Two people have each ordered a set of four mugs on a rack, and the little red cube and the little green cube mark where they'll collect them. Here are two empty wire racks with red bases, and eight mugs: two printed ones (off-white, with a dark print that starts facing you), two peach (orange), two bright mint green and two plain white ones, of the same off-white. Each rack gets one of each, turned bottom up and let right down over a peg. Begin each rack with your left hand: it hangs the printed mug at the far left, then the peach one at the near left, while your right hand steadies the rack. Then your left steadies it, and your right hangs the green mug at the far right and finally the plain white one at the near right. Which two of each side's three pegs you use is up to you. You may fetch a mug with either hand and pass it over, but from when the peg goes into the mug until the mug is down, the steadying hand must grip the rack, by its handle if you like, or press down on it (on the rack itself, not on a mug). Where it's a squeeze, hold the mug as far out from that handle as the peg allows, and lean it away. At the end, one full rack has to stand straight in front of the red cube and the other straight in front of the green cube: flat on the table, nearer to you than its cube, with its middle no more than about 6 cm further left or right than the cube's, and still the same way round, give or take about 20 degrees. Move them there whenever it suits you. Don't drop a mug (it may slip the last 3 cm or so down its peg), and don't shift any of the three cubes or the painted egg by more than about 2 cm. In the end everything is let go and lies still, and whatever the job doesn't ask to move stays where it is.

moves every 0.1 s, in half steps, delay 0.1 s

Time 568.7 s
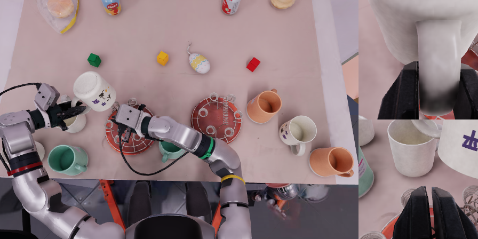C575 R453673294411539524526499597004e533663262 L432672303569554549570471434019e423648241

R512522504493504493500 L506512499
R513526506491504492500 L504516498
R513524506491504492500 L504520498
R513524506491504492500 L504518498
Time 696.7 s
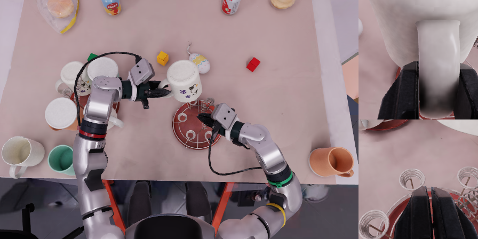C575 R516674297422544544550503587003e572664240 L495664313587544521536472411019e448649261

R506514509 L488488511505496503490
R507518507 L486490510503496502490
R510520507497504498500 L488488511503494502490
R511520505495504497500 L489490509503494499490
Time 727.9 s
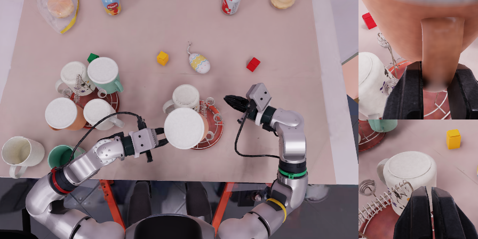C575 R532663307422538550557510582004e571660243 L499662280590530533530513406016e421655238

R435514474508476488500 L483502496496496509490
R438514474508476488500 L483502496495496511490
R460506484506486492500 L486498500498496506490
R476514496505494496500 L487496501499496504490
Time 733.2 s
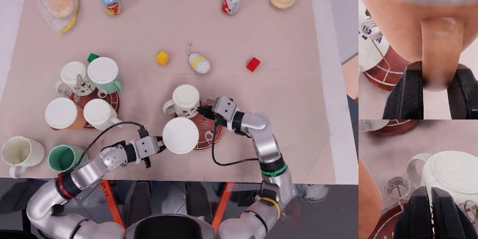C575 R515674302416541537540499592004e568667244 L495682278583543535533511406016e421660234

R507518500492504497500 L508518496494502505490
R507518500492504497500 L507516497495502507490
R507518500492504497500 L508516498495502507490
R507518500492504497500 L507514497495502507490
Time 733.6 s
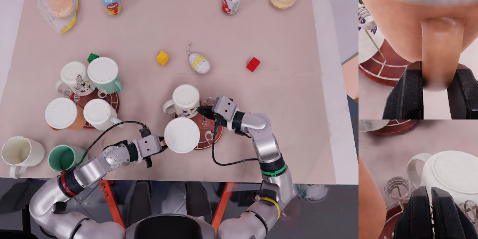C575 R515674302416541537540499592004e568667244 L496685279582547533533509406016e421661236

R507518500492504497500 L506514495495502507490
R507518500492504497500 L506516495495502507490
R507518500492504497500 L506516495495502507490
R507518500492504497500 L506516495495502507490
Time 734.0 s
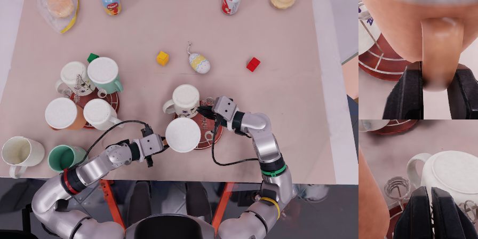C575 R515674302416541537540499592004e568667244 L496687279580551532533507406016e422661237

R507518500492504497500 L503516495495502507490
R507518500492504497500 L505516493495504507490
R507518500492504497500 L506512495495504507490
R507518500492504497500 L505512493495504507490
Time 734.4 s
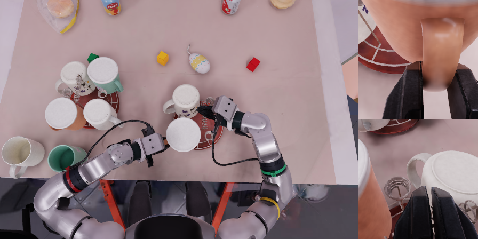C575 R515674302416541537540499592004e568667244 L495690279577555531534506406016e423661239

R507518500492504497500 L506514492495504507490
R507518500492504497500 L503516492495504507490
R507518500492504497500 L504514491495504507490
R507518500492504497500 L503514492495504507490
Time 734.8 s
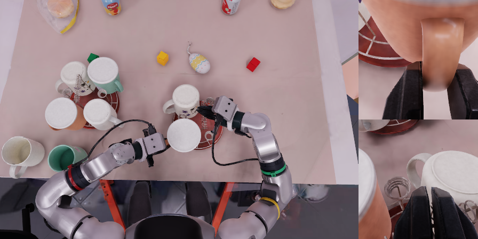C575 R515674302416541537540499592004e568667244 L495693279575559529533504406016e424662240

R507518500492504497500 L505514493497504505490
R507518500492504497500 L505514493497504505490
R507518500492504497500 L505514493
R507518500492504497500 L504514491498504503490
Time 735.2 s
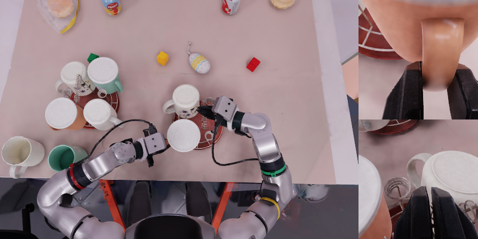C575 R515674302416541537540499592004e568667244 L495695279574562528533503406016e425662240

R507518500492504497500 L505512493
R507518500492504497500 L506514492498504503490
R507518500492504497500 L506514492
R507518500492504497500 L504516491498504503490
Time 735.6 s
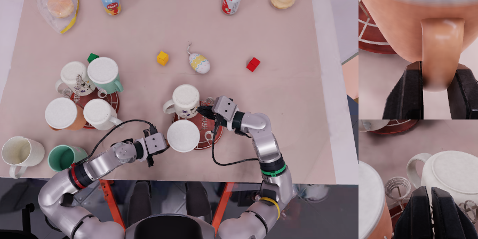C575 R515674302416541537540499592004e568667244 L494698279572564527533503406016e425663241

R507518500492504497500 L504514491
R507518500492504497500 L507508490
R507518500492504497500 L504508491
R507518500492504497500 L504508491
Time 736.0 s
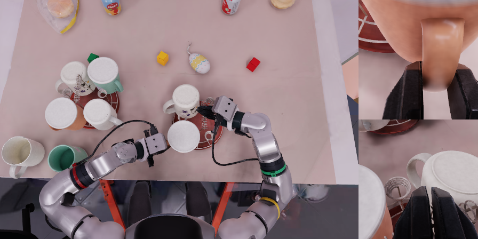C575 R515674302416541537540499592004e568667244 L495699279572564527532503405016e425663241

R507518500492504497500 L504506491
R507518500492504497500 L502506490
R507518500492504497500 L502506490
R507518500492504497500 L502506490
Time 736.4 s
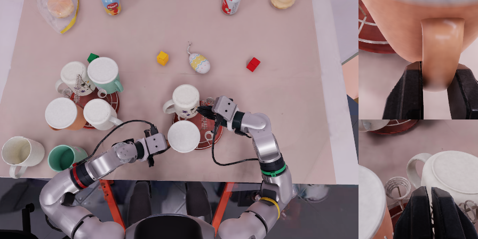C575 R515674302416541537540499592004e568667244 L495699279572563527532503405016e425663241

R507518500492504497500 L501506491
R507518500492504497500 L500506493
R507518500492504497500 L499506494
R507518500492504497500 L499504497
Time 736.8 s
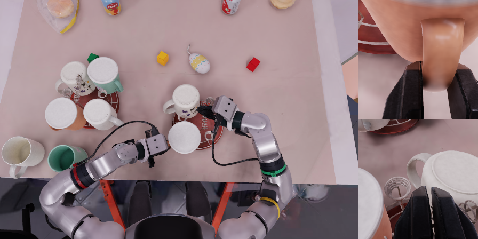C575 R515674302416541537540499592004e568667244 L495699278572564526532503405016e425663241

R507518500492504497500 L499504497
R507518500492504497500
R507518500492504497500
R507518500492504497500
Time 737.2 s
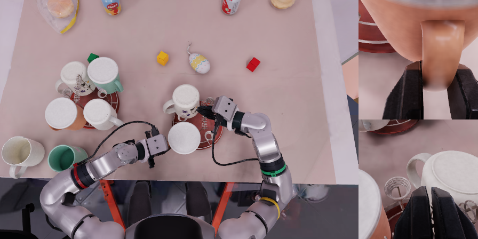C575 R515674302416541537540499592004e568667244 L495700278572564526531503405016e425664241

R507518500492504497500 L500500500499498502518
R507518500492504497500 L500500500499498502518
R507518500492504497500 L501496503501498498514
R507518500492504497500 L501492506
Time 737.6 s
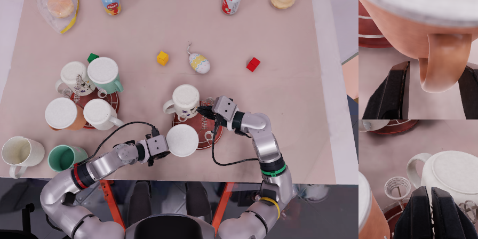C575 R515674302416541537540499592004e568667244 L495701277571566525531502405032e426664241

R507518500492504497500 L501494506
R507518500492504497500 L498498503
R507518500492504497500
R507518500492504497500
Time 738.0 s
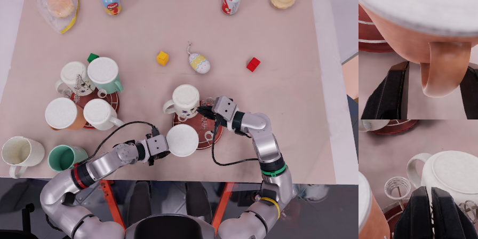C575 R515674302416541537540499592004e568667244 L495700277572565525531503405032e425664241

R507518500492504497500
R507518500492504497500 L482478497
R507518500492504497500 L466454493497500501500
R507508500497504498500 L471430499502500494500
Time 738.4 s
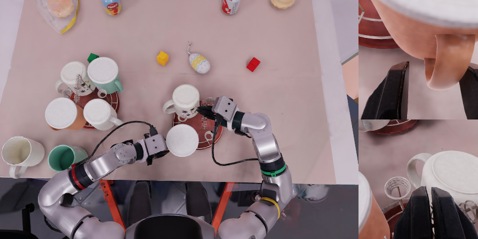C575 R515674302416541537540499592004e568667244 L493698278571565527533503406032e424662240

R507496500498502499500 L488418504506500487500
R507492497 L497428508509500487500
R508486498 L509428516515500481500
R510484500 L517426524519498476500
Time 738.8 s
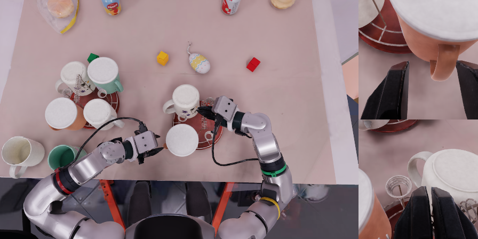C575 R516674302417542536540499592004e568666244 L489686279574560529534504406033e421655237

R509480501 L518432527519498476500
R506474502 L513432531517496475500
R506470502505500503500 L512426532519494472500
R506470502507500505500 L511434527517494475500
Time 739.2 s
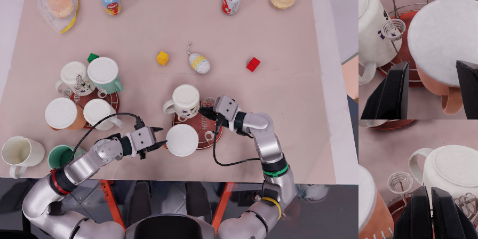C575 R517673301418544536540501592004e568665244 L492674283582545536535510407033e421655236

R509470501505502503500 L508432527517494475500
R512468501505502503500 L505426528519494472500
R510470500 L503434524517494475500
R512476496503502507500 L500430522515494474500
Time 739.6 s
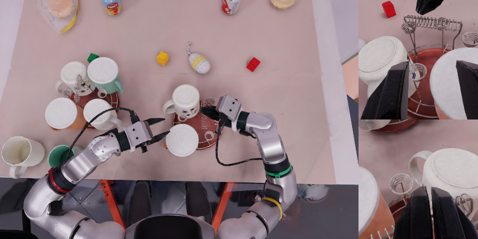C575 R518670301417543536540501591004e569664244 L494663287586528542540514409033e421655237

R515480493502504508500 L495424521518494471500
R513482495502504508500 L495432518515496474500
R515482496502504508500 L487430515515496474507
R518486495502504508500 L481424514517494473507
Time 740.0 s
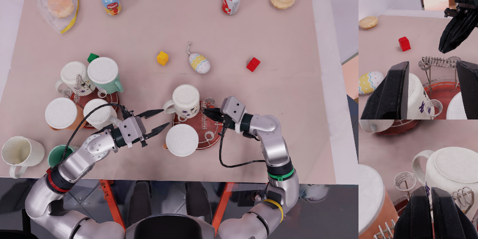C575 R520670299416541536541504591004e570664242 L494651290588511547545516412034e421656237

R515486496501504506500 L483434510515496474500
R513484495503504507540 L471434507515494474500e498514492
R515486493502504508540 L460432501515494471500
R516490494502504508537 L460436499515496474500
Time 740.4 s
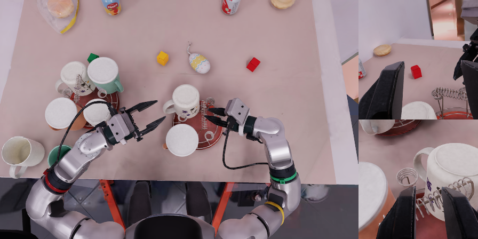C575 R522670298416540537543507590028e572665240 L490640291587493549550516415039e420657235

R516486494502506508517 L446454490510496478500
R518486491502506508506 L431474484506494480500
R516486494503504507500 L443482485505496486500
R518486495503506507500 L448492488503494492500
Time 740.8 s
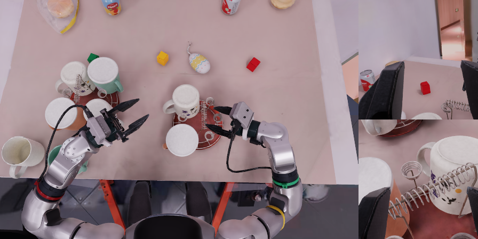C575 R524671296415537538544512589054e573666237 L480635290583481552555512417039e418659228

R519486494502506508500 L440514495494490498500
R516486494500504507500 L450520499493490500500
R516484494503504507500 L451518500492488502500
R517486493500506507500 L446528501488484504500
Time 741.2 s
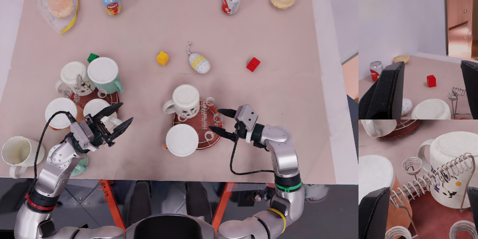C575 R527671294415535539546515588054e574667234 L471639289580482558560507420039e416658221

R517486493501506506500 L446534504487484505500
R517482493503506507500 L444530503487484505500
R519486494501506506500 L442538503484484509500
R519486494501506506500 L442540503482482509500
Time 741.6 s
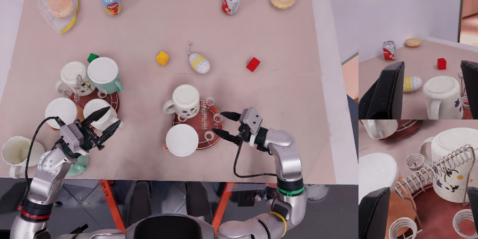C575 R529671292415533540548518586054e575668231 L461646289574491567567501426039e415657214

R518484491500506507500 L440540499482482512500
R518484488500504507500 L437544496479480512500
R517482490503504507500 L443538495480482511500
R518482491503504507500 L442538492480482511500
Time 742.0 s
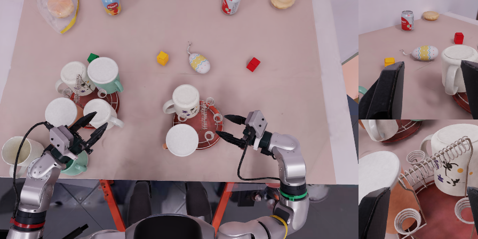C575 R532671290415531542549522584054e576668229 L451655289566505575575496434039e415656208

R520482489500506507500 L438544488478482511500
R517484490500506507500 L442540489480484511500
R518484488501506506500 L440536485479484512500
R520484489501506506500 L436540480475482515500
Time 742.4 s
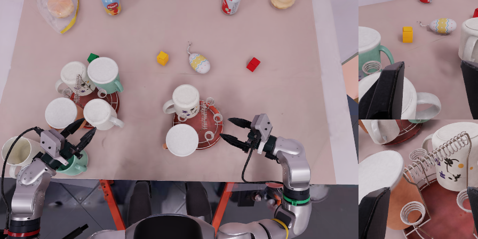C575 R535670288415529543550526582054e576668226 L441662287558518579581493442039e416655204

R517486490501504506500 L444536483479482512500
R517484490500504507500 L443532480479482512500
R519486486498504506500 L436536473475482515500
R517486490499504504500 L446530477478484511500
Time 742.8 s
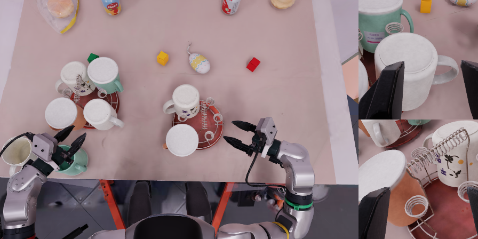C575 R537669286415527545551529581054e577668223 L432669283548534581587492452039e416653200

R518486488499506504500 L442528475476484513500
R519486486498506506500 L437532468473482515500
R515488489499504504500 L448526474478484514500
R516486487500504507500 L447522471477486516500
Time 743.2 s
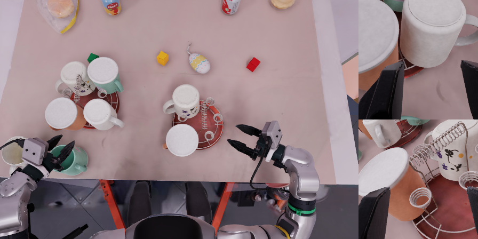C575 R540669283415526546553533578054e577668220 L422674278537549579592493461039e417651198

R520488485498506506500 L442524465473484518500
R516488487499506504500 L450520470478486514500
R514486490501504506500 L455512474479488512500
R514486490501504506500 L456512472479488512500
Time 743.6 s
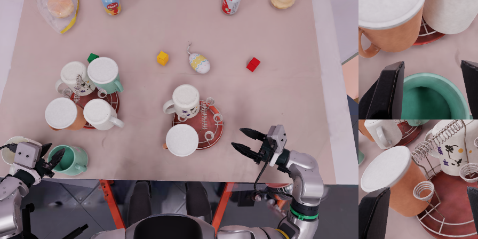C575 R542669281416525547554537576054e578668217 L415677273527562574595496469039e417648197

R515488489498504506500 L453516470478488514500
R513490492499504504500 L466510479486490510500
R512490494499504504500 L471508482487492508500
R512490494501504503500 L474506482485492507500
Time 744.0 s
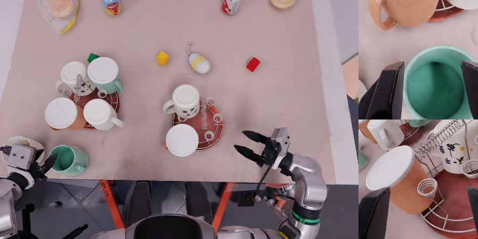C575 R544668279416524548554539575054e578668216 L409679270520570569596499473039e417646197

R512492494501504503500 L474506482485492507500
R509492494 L475506483488492506500
R508490496501504503500 L477506484490494508500
R508490496 L477506484490494508500
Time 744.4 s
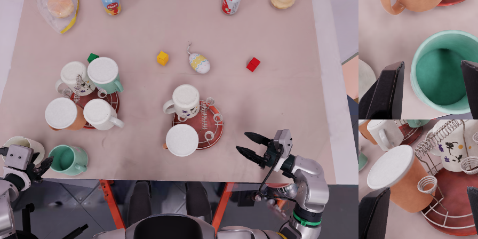C575 R545668278416524549554540574054e578668214 L406680267515575564597501476039e417644198

R508492496 L479506485490494508500
R508494496501504503500 L480506486491494506500
R507492497 L485504490493494503500
R504492498 L488504492496496502500
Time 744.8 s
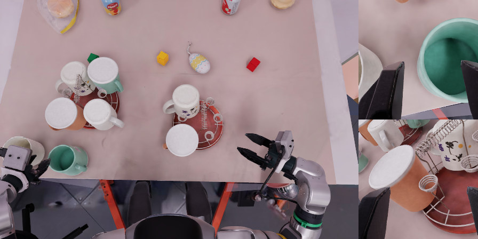C575 R546668277416524550555541573054e578668214 L404680266511578561597504477039e417643198

R504494501 L490502493
R504494501 L492504494
R504494501 L492504494
R504496501 L492504494
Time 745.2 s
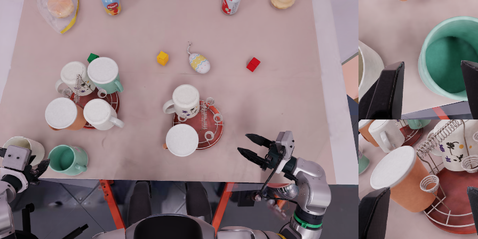C575 R546667277416523550555542573054e578668214 L404680265511579561597504478039e417643198

L493502495
L495502497
hold
hold
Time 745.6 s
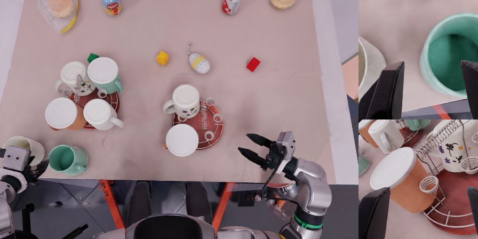C575 R546667277417523550555542572054e578668213 L403680265510579560598504479039e417643198

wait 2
L501510503501492498500
L501522506504484498500
L507536507508476496500
L512544508508474496500
L513550514503480495500
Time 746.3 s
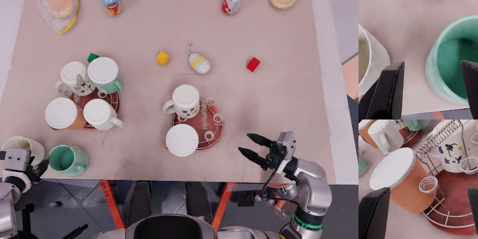C575 R546667277417522551555542572054e578668213 L402684266502577564599505491039e417646197

L512550518501488496500
L510544517499494497500
L509536516
L507530515
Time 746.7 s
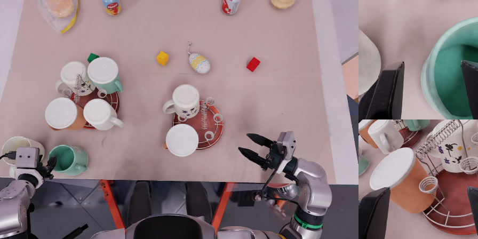C575 R546667277417522551555542572054e578668213 L403692268498576565600504499039e417650197

L505524513
L505518513
L504514512
L505512511
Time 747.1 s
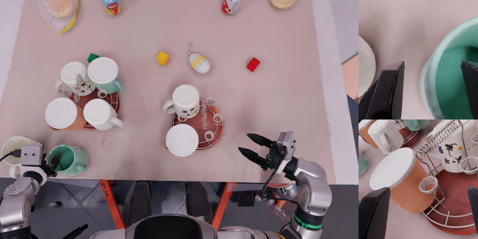C575 R546667277417522551555542572054e578668213 L403696270498576565600503499039e416652199

L506512512
L506512512
L506506509500502500460
L505502506500502500460
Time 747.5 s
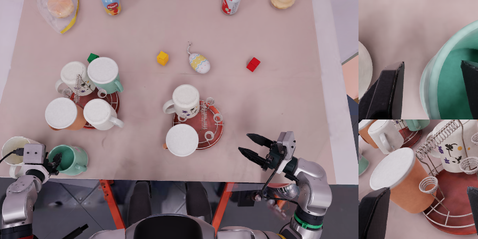C575 R546667277417522551555542572054e578668213 L403699271498576565600503499031e416652200

L505498506503502499476
L505498506501502498489
L505496506501502498489
L507498505501502498489
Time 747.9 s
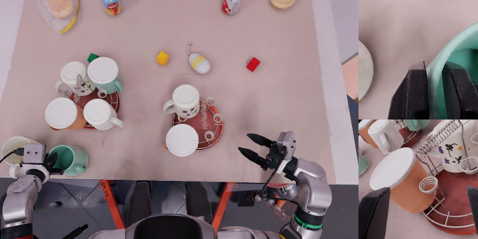C575 R546667277417522551555542572054e578668213 L403699271497576565600504499011e416652200

L507498505
L505498503
L505498503
L503498502
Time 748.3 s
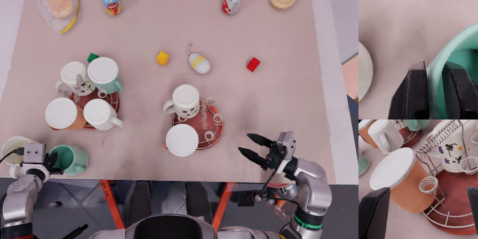C575 R546667277417522551555542572054e578668213 L403699272498576565600504499011e416652201

L503498502
L503498502
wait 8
R493502495498496503500 L499472502
R487506494495494507500 L498448503
R481510492492490512500 L518434510505508496490
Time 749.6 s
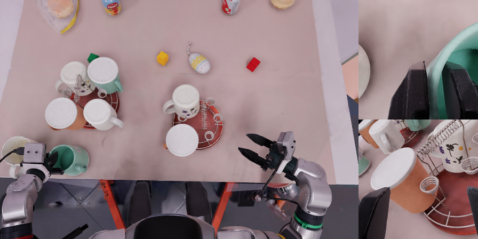C575 R546667277416522550555542573054e578668213 L403698271499576565600503499011e416652201

R476510488491488516500 L540436516512516494490
R474508485490488518500 L565462516516524487490
R473508483490488518500 L576482516519526486490
R477506487492490512500 L558494511515520489490
